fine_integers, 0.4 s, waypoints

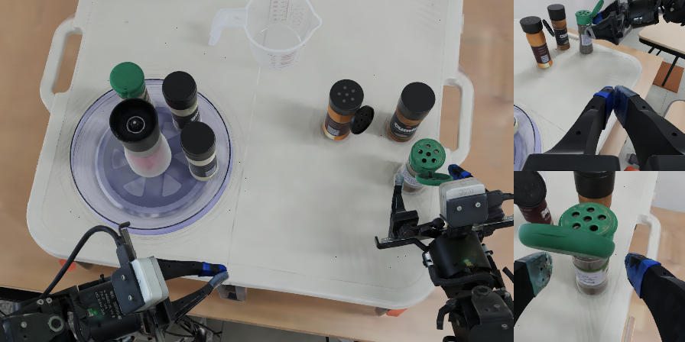R 342 -205 75, 89 31 -33, 33 -94 -1, 60. L 174 14 146, 49 -85 -21, -87 -50 1, 0. Camera 58 -42 911, 29 5 -96, 16 -99 0
34242,-20543,7478,-23818,-3957,-16861,5982,17418,1352,14598,17732,-10147,14314,0

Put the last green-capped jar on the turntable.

35977,-20050,6906,-23906,-4130,-16729,1804,17383,1342,14571,17767,-10194,14332,0
